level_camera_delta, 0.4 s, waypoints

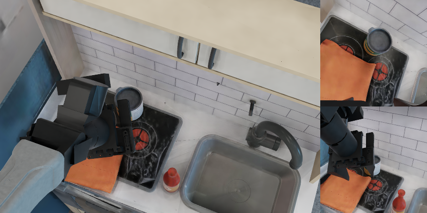R -91 763 277, 23 85 47, 96 -27 2, 73. Camera 845, 0 90 44, 100 0 0

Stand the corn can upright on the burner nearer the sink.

R498478528539531510501
